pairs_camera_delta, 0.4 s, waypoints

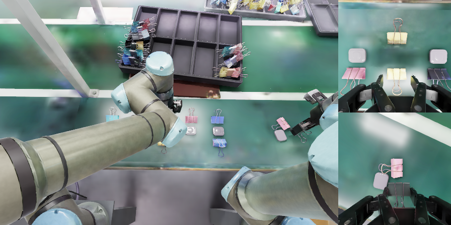R 523 68 761, -1 45 89, 92 -35 19, 52. L -19 7 799, 2 47 88, -100 -1 2, 65. Camera 777, 0 -43 -90

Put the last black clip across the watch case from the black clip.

R: position x=+1 y=-11 z=-23 rotation rx=+0.1 ry=+0.2 rz=-0.1 grip=-40 | L: position x=-1 y=-12 z=-22 rotation rx=+0.1 ry=+0.0 rz=+0.0 grip=+1
